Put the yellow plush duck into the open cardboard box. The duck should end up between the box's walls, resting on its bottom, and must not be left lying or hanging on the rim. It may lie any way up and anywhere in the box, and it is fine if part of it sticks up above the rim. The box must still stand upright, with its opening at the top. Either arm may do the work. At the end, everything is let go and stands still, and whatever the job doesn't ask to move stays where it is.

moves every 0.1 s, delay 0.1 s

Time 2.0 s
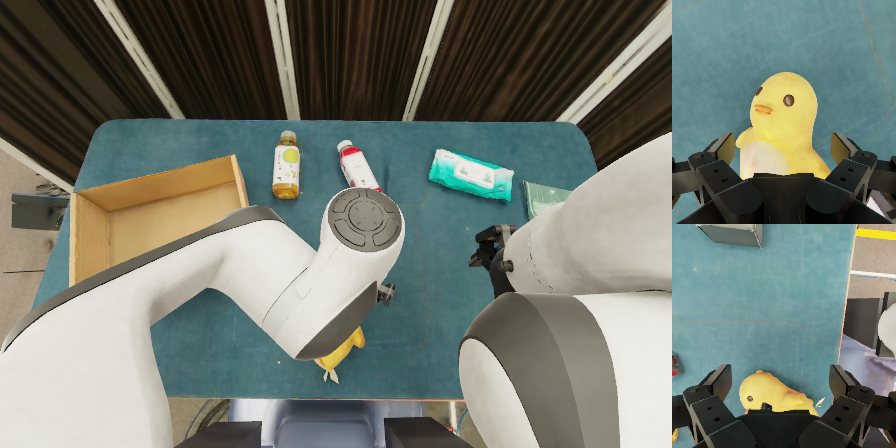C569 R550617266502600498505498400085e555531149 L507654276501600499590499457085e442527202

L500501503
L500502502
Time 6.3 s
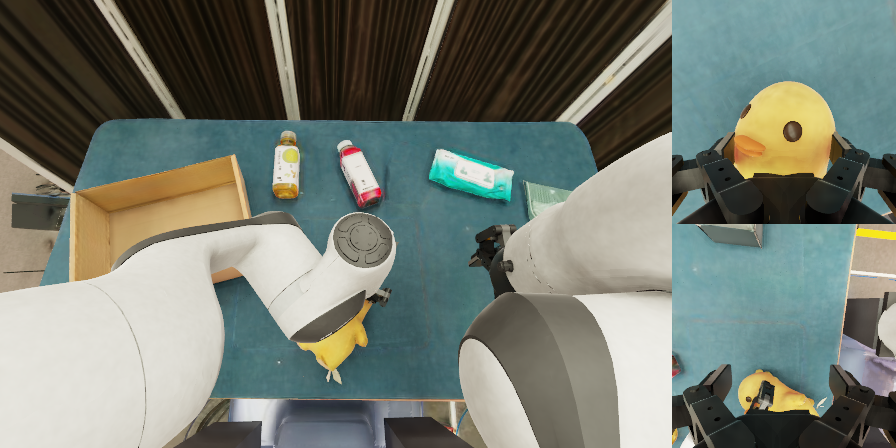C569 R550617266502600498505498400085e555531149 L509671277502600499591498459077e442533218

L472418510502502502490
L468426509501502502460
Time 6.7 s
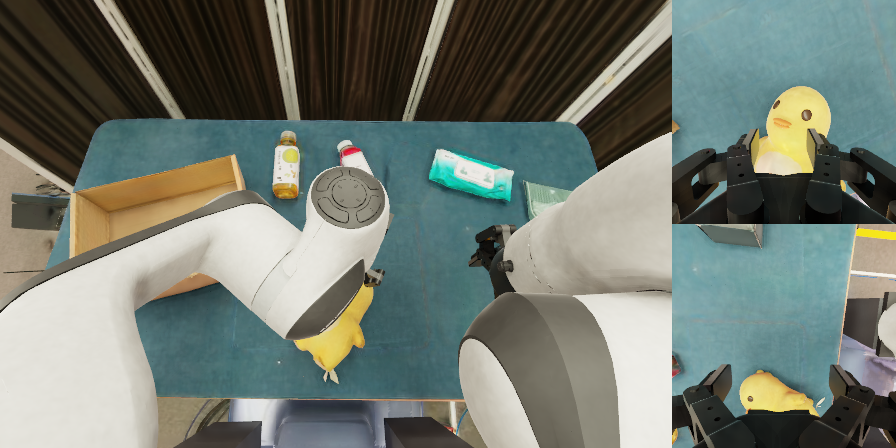C569 R550617266502600498505498400085e555531149 L502650282501600500591499459037e441527201

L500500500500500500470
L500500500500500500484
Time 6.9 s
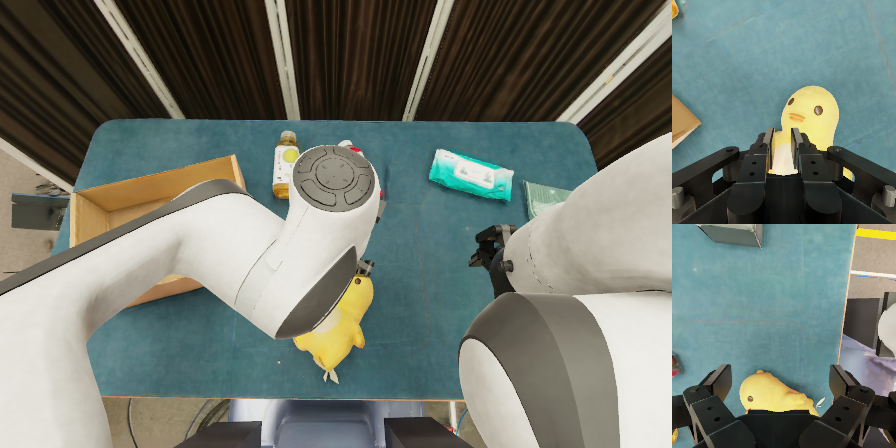C569 R550617266502600498505498400085e555531149 L499644284500600502591501459010e441526196

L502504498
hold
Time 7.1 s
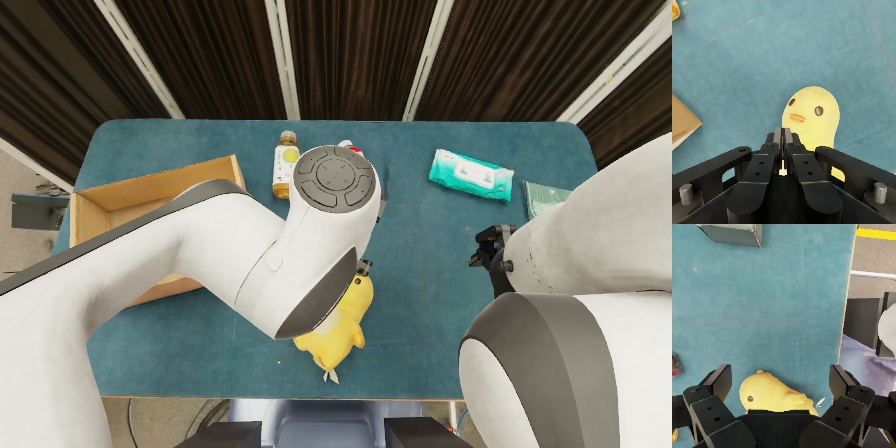C569 R550617266502600498505498400085e555531149 L499645284500600502591501459001e441526196

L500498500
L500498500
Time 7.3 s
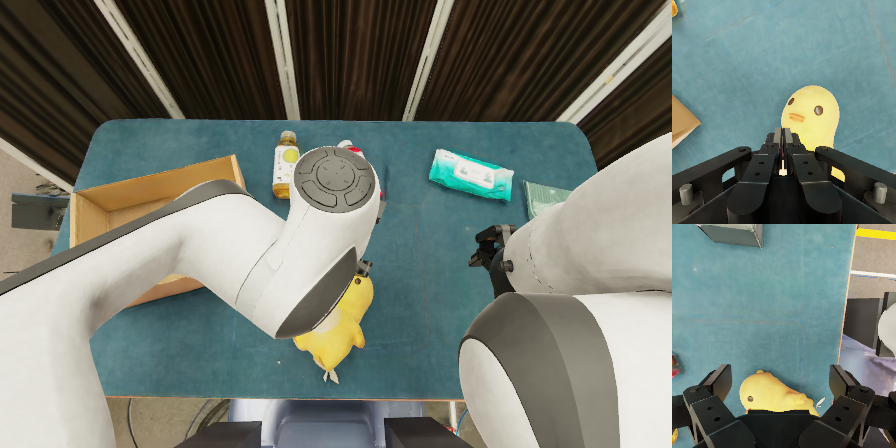C569 R550617266502600498505498400085e555531149 L499645284500600502591501459001e441526197

L506505495500500500540
L512512490500500500540
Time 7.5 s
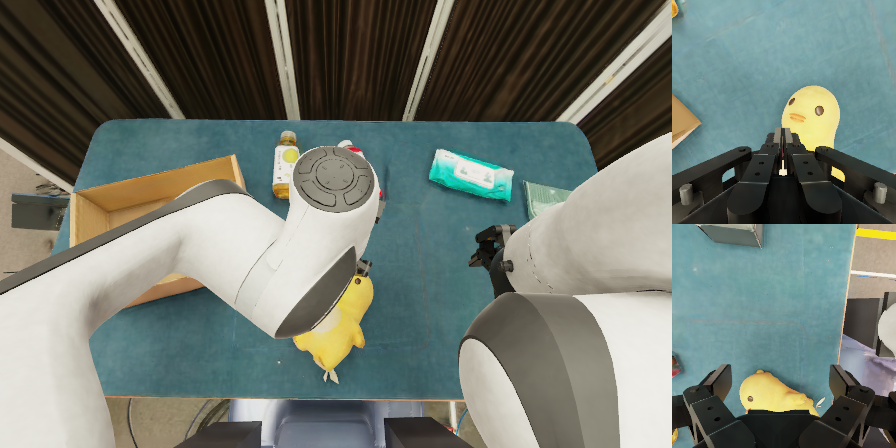C569 R550617266502600498505498400085e555531149 L499645284500600502591501459001e441526197

L516520486499500500540
L518527483499500500540
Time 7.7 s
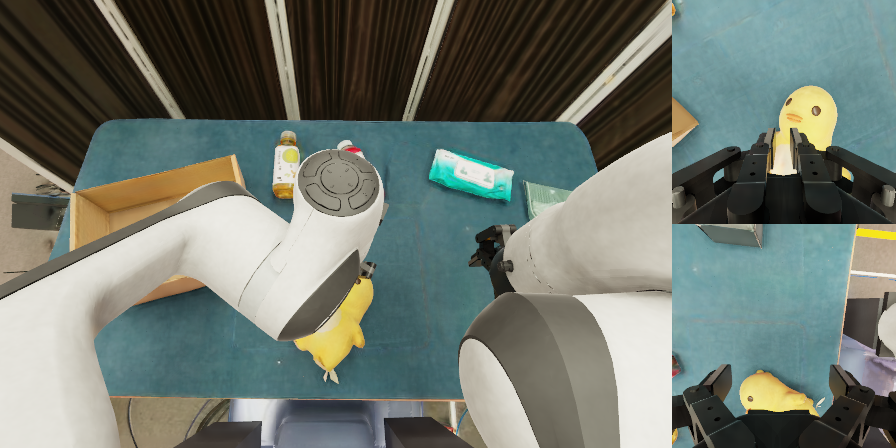C569 R550617266502600498505498400085e555531149 L501646283500600502591501459020e441526197

L517532483498501499540
L516534484498501499540
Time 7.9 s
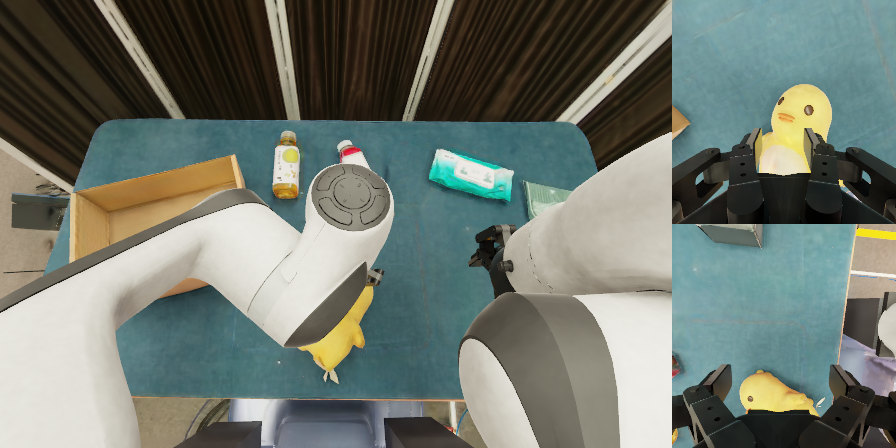C569 R550617266502600498505498400085e555531149 L503649281500600502591501459044e441526199

L513536487498501499535
L511537489498500499523
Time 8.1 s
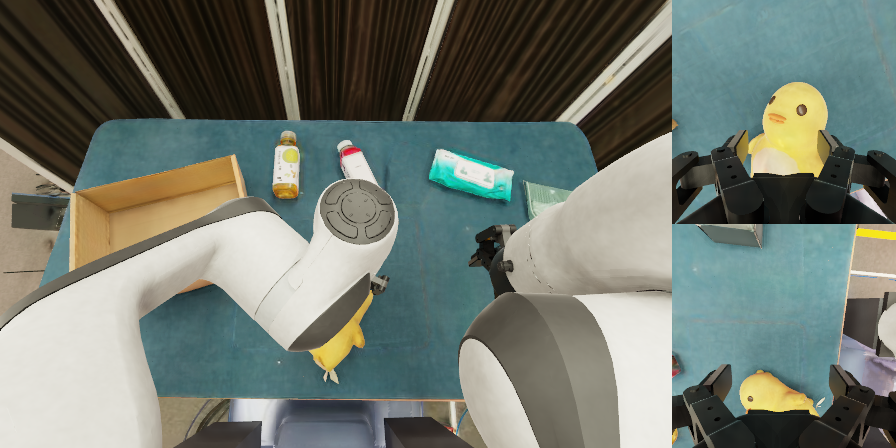C569 R550617266502600498505498400085e555531149 L505654279500600501591501458067e441527203

L508538492498500500512
L505539495
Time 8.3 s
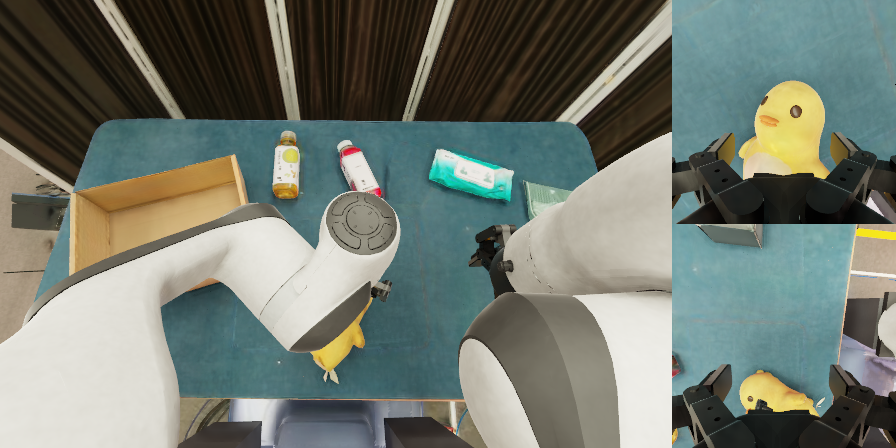C569 R550617266502600498505498400085e555531149 L506659278500600501591500458084e441528207

L503539496
L503538497
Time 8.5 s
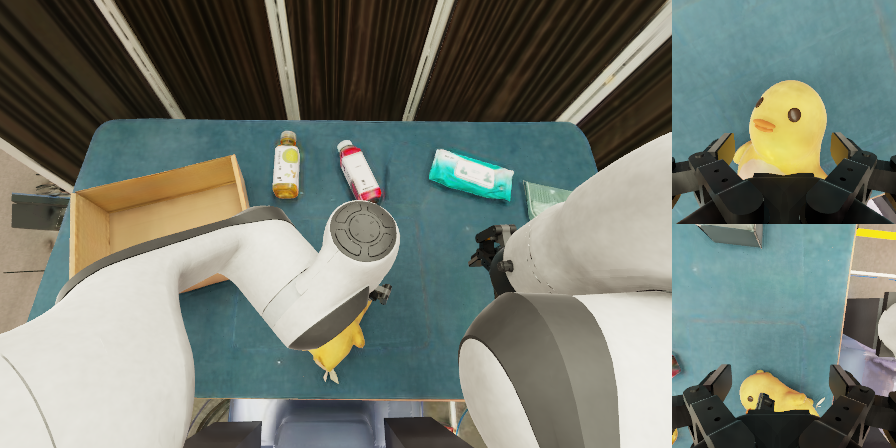C569 R550617266502600498505498400085e555531149 L507664277500600501591500458085e441530211

L502534497
L502530498
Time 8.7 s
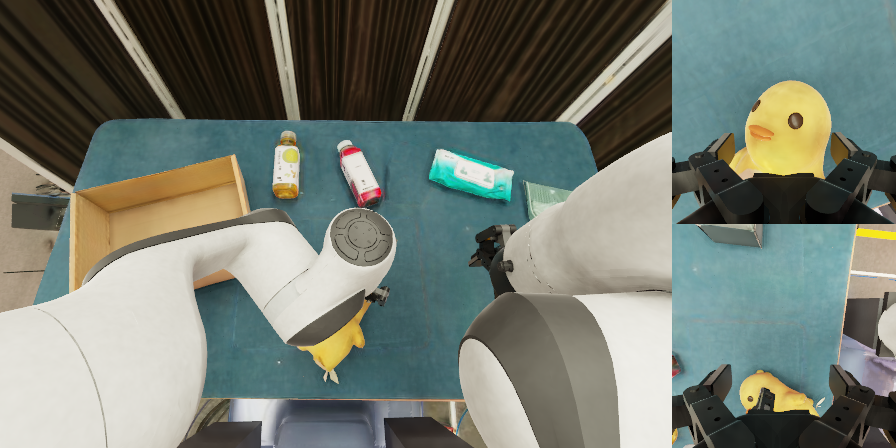C569 R550617266502600498505498400085e555531149 L507669277500600500591500458085e441532216

L502524498
L503518499
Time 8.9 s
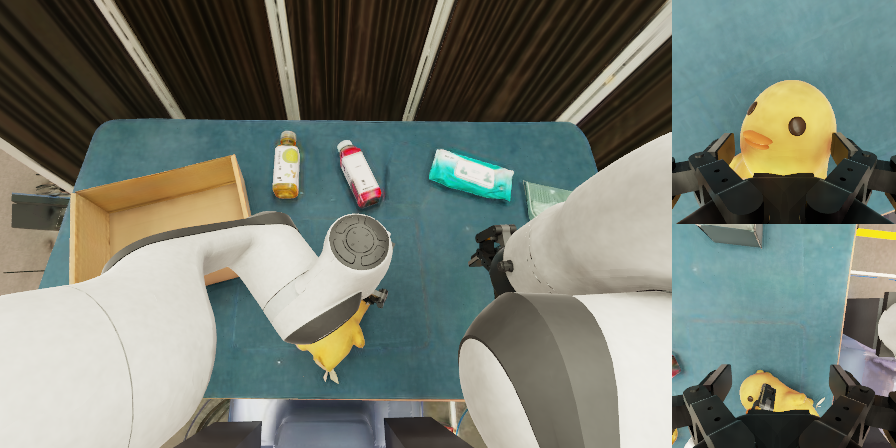C569 R550617266502600498505498400085e555531149 L507673277501600500591499458085e441534219

L502512500
L502508500
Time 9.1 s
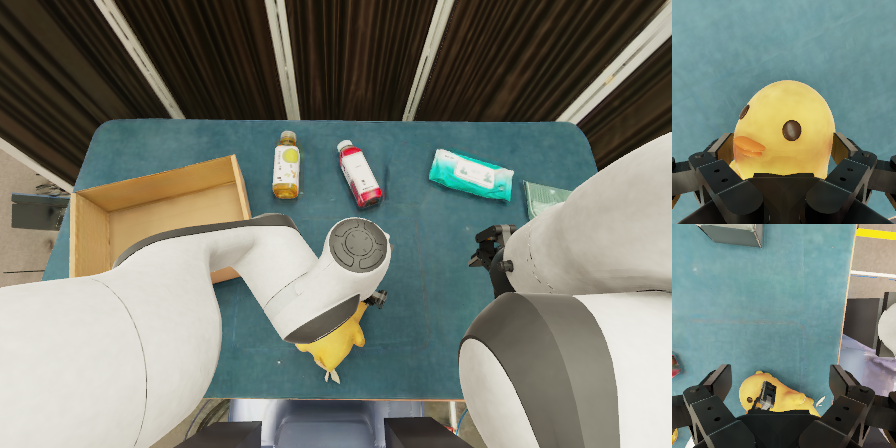C569 R550617266502600498505498400085e555531149 L507675277501600500591499458085e442535221

L501507499
L501507499
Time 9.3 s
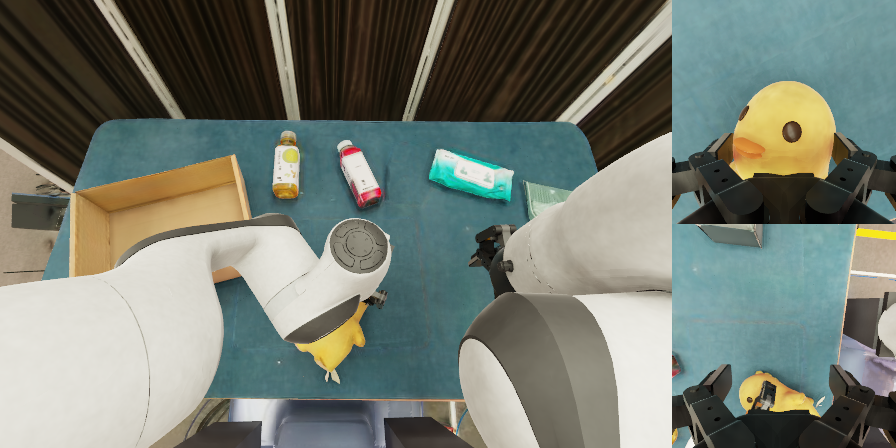C569 R550617266502600498505498400085e555531149 L507675277501600500591499458085e442535221

L501506499
L502506499
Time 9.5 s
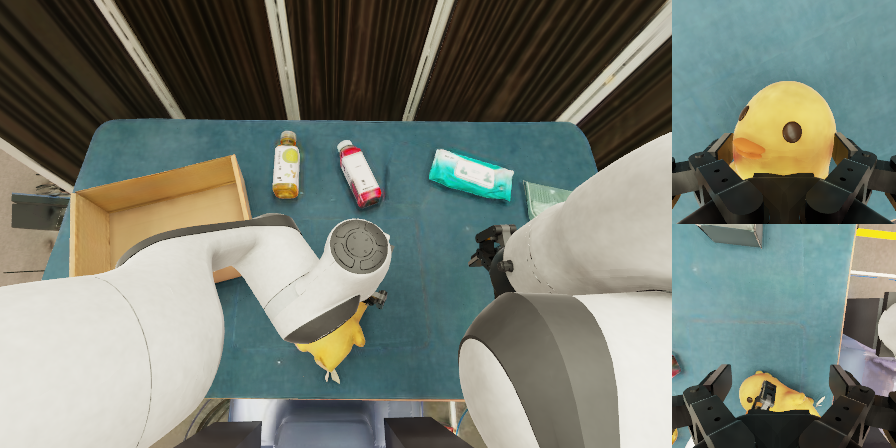C569 R550617266502600498505498400085e555531149 L507676277501600500591500458085e442535221

L501505499
L501504499
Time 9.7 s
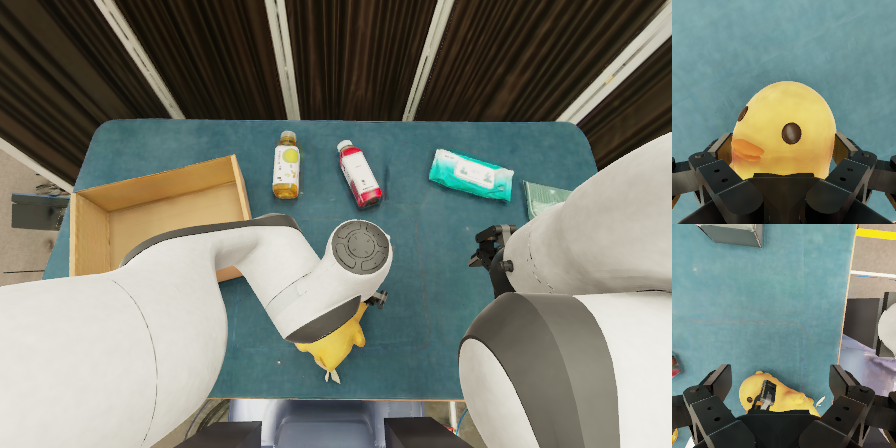C569 R550617266502600498505498400085e555531149 L507676277500600500591500458085e442535221

L501502499
hold
